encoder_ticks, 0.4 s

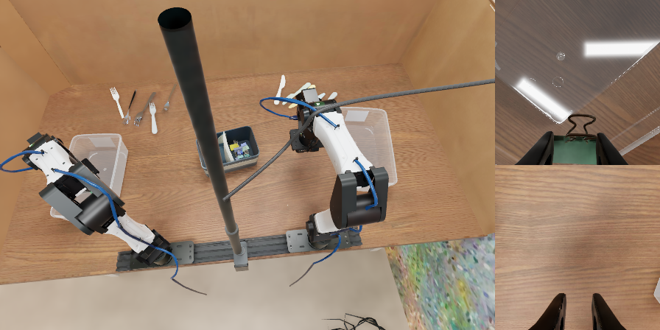R joints 5 79 66 -68 0 5, 268 -232 164, 16 0 -99, 0 -100 0, 19. L joints 44 94 73 -65 0 2, 221 462 129, 4 4 -100, 66 -75 0, 29. Camera -188 -23 965, 46 -2 -89, -9 -100 -2
2107,2947,2803,1277,2053,2101,19,2549,3112,2884,1307,2048,2073,29

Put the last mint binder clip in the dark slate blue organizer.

2107,2947,2803,1277,2053,2101,19,2534,3093,2928,1240,2048,2059,25
